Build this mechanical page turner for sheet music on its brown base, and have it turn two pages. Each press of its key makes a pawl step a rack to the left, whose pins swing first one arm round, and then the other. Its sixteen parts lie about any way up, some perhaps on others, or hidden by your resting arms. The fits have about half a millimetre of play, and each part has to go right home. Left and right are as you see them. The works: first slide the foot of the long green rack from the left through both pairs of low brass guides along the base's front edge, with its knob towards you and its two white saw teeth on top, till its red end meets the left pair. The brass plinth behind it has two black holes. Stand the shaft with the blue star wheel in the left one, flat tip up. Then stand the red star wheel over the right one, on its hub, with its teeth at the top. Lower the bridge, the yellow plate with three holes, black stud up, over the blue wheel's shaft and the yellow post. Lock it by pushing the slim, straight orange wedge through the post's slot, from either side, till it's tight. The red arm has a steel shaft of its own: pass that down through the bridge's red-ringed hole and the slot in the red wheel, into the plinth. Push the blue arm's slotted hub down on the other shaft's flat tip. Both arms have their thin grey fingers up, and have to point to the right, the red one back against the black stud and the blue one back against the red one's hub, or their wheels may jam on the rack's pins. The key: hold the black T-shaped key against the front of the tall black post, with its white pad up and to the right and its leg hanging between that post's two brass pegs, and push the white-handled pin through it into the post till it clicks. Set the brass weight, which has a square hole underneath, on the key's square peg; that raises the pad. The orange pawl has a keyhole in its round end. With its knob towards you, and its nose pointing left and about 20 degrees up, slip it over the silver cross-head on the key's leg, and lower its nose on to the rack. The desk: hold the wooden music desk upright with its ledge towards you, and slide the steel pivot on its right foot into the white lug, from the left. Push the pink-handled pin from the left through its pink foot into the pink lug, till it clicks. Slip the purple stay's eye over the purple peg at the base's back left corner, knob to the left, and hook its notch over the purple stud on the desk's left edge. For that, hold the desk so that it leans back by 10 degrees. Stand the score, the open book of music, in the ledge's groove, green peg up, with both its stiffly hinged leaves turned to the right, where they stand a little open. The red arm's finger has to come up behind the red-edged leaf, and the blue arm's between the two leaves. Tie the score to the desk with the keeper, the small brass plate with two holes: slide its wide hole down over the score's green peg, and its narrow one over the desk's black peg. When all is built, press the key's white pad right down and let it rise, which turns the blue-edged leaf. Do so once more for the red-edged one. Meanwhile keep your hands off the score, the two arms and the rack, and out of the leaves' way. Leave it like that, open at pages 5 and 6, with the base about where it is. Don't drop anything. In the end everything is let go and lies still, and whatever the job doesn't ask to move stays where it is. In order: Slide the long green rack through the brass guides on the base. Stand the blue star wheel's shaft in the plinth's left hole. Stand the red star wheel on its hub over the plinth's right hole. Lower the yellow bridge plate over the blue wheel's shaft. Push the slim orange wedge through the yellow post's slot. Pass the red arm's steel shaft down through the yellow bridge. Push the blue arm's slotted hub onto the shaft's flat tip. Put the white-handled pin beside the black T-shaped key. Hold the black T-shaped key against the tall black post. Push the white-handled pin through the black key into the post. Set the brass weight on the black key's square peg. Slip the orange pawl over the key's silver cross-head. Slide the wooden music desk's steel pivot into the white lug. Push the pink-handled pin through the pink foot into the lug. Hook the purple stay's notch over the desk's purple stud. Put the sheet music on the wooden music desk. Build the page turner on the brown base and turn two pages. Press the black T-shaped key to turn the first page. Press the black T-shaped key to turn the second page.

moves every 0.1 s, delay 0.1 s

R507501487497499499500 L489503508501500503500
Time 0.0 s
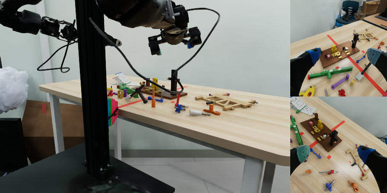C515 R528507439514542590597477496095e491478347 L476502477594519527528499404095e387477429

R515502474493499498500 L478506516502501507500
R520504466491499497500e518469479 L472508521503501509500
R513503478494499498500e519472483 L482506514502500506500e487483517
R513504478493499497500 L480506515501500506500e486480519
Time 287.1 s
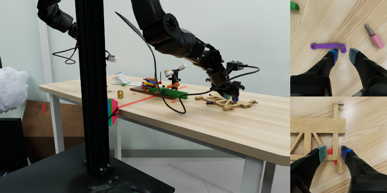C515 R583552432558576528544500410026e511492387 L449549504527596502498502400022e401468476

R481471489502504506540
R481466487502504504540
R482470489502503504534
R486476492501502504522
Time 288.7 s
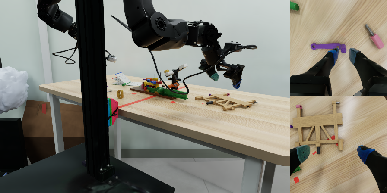C515 R574537426552581527537507407094e505493377 L449549504527596502498502400022e401468476

R508516507499498498500
R509515507499498498500
R507517508499498498500
R508516508499498498500
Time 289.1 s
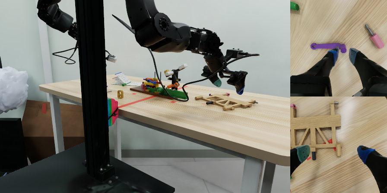C515 R578542427555579526538504408094e507493380 L449549504527596502498502400022e401468476

R507517508499498498500
R508516508500498498500
R507517508500498498500
R508517508499498498500
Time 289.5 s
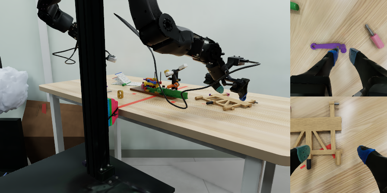C515 R582550429558577527540502408094e510493385 L449549504527596502498502400022e401468476

R503511506
R502509506
R504509507500498499500
R505509507
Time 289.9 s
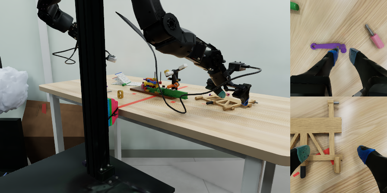C515 R585554431559576526541500409094e512492389 L449549504527596502498502400022e401468476

R502506506
R501505505
R502505506
R502506507
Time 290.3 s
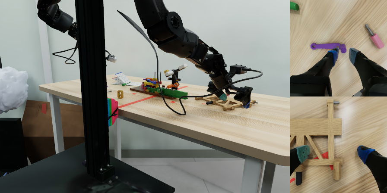C515 R586556431559576527541500409094e515490392 L449549504527596502498502400022e401468476

R502506506
R500508505
R498507503
R495506501499499502460
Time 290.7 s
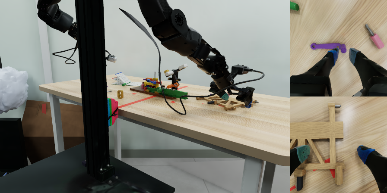C515 R589556434560575528541501409094e517488395 L449549504527596502498502400022e401468476

R494506500499499502460
R495506497498500502460
R496506495497501502460
R496507495497501501460
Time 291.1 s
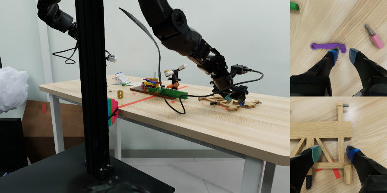C515 R588556435560574530542502409041e518488396 L449549504527596502498502400022e401468476

R495506497499500502468
R492506502500498503485
R491507502500498503500
R492507502500498503500
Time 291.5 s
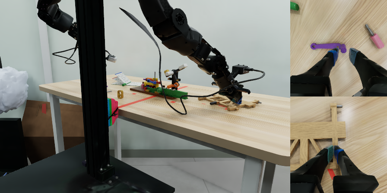C515 R590556433562574527541499409000e518488396 L449549504527596502498502400022e401468476

R492507502500499503500
R492506502500499503500
R492506502500499503500
R492507502500499503500
R492507502500499503500
R492506502
R492506502
R492506502
R492506501
R496503501500499501500
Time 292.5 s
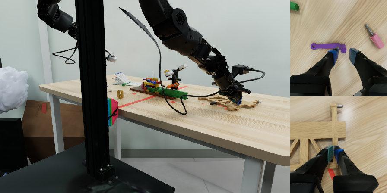C515 R590556433561574527541499409000e518488396 L449549504527596502498502400022e401468476

R500500500500500500500
R500501500500500500527
R500501500500500500527
R500501498499501500518
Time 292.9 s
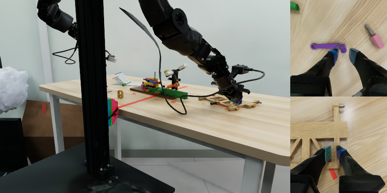C515 R589556434561574528542500409016e518488396 L449549504527596502498502400022e401468476

R501501494
R501501494
R501501496
R501500497
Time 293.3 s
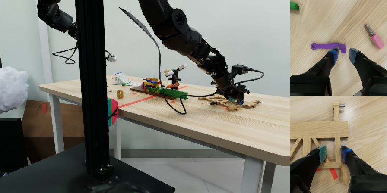C515 R589556434561574528542500409026e517488395 L449549504527596502498502400022e401468476

R497496496
R493491495
R491483498
R492477500503499498500
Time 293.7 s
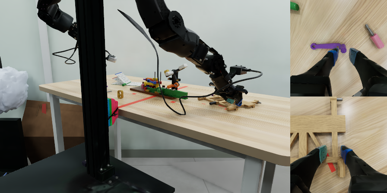C515 R585556431559577525541498409026e515490392 L449549504527596502498502400022e401468476

R499480504503499497500
R505486506503500496500
R507490505503500497500
R507490506503500497500
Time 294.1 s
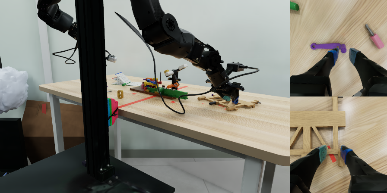C515 R582553430558577525541498409026e511492387 L449549504527596502498502400022e401468476

R507491506502500497500
R507491506502499497500
R505493505
R504495503
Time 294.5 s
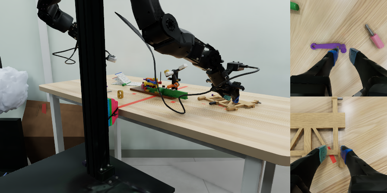C515 R583553430559577525541499409026e511492387 L449549504527596502498502400022e401468476

R503496502
R502498501
hold
hold
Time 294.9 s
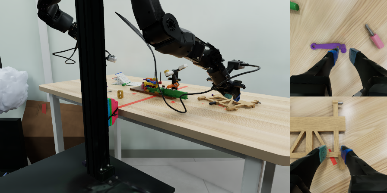C515 R584551431560575526541499409026e511492388 L449549504527596502498502400022e401468476

hold
hold
R491490495501501503540
R482479491501502506540
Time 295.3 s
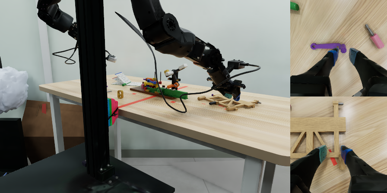C515 R583551431559576527541500409033e511492387 L449549504527596502498502400022e401468476

R479471489502503506540
R478469489503503506534
R482474491502502504522
R486480492501502503508
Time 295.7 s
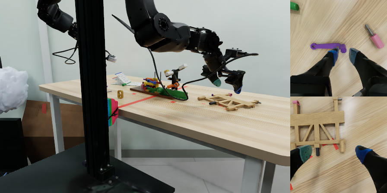C515 R575539427553581527538506408093e506493379 L449549504527596502498502400022e401468476

R492491496
R498497499
hold
R499501499
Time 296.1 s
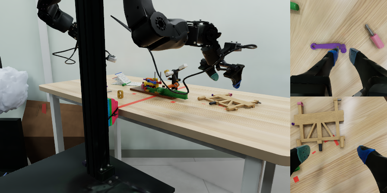C515 R573536426552581527537507407094e504493376 L449549504527596502498502400022e401468476

R499501499
hold
R499501499
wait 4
R509512503499499498460
R517522507499498497460
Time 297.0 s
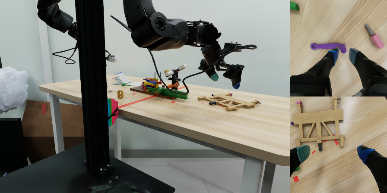C515 R574537425552581526536507407087e505493377 L449549504527596502498502400022e401468476

R516524508499497497460
R514519508499497497467
R511517506499498498480
R510514507499498498493
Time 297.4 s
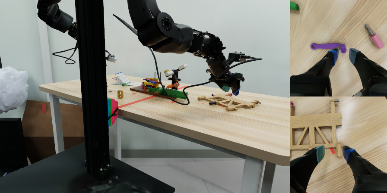C515 R581546427556579526539503408028e509493382 L449549504527596502498502400022e401468476

R507512507
R504509507
R503506506500498499500
R502506506500498498500
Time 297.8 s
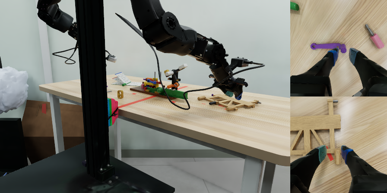C515 R584549428556578526539502408028e511492385 L449549504527596502498502400022e401468476

R502506506
R502506507500498498500
R503505507500498498500
R501505506
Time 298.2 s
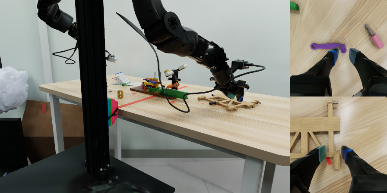C515 R585551428559577526540500408028e512492387 L449549504527596502498502400022e401468476

R500502506
R499501506
R498500506
R498500505
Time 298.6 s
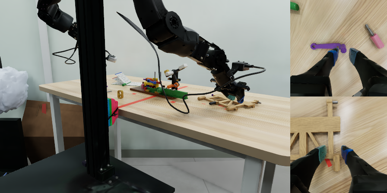C515 R586552428559577526540500408028e513491388 L449549504527596502498502400022e401468476

R498500505
R498500505
R499500504
R500499503
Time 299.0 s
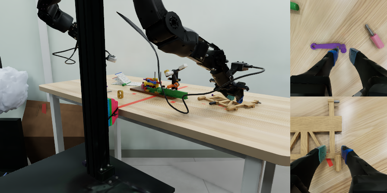C515 R586553429558577526541500409028e513491388 L449549504527596502498502400022e401468476

hold
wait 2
R503505503500499499500
R506508505
R505509505
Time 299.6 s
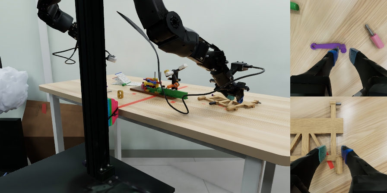C515 R587553431559576527542500409028e514491389 L449549504527596502498502400022e401468476

R503506502
R503505501
R504506501
R504506501
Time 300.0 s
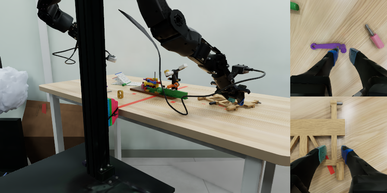C515 R588556432559576527542500409028e517489393 L449549504527596502498502400022e401468476

R504506501
R503507501
R502505501
R500502500500500501472
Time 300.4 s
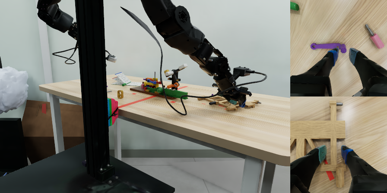C515 R590558433559576527542500409028e520486397 L449549504527596502498502400022e401468476

R500501499500499501472
R500501498500500500487
R500501498500500500489
R500500498500500500489
